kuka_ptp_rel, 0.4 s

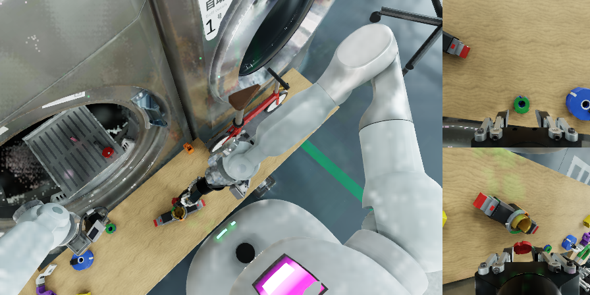R joints 26 47 -92 120 -48 0 -20, 364 55 334, 26 66 -71, -37 74 56, 33. L joints -61 -69 145 -96 6 -28 13, 459 291 308, 1 0 -100, -16 99 0, 46. Camera 203 13 1180, 23 -20 -95, -66 -75 0

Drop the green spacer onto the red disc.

R: PTP_REL {A1 3.69, A2 5.33, A3 -2.48, A4 3.28, A5 -9.50, A6 -0.19, A7 -7.94}
R: GRIP(16.6)
L: PTP_REL {A1 -0.02, A2 0.12, A3 -0.07, A4 -0.03, A5 0.03, A6 0.05, A7 0.14}
L: GRIP(46.5)
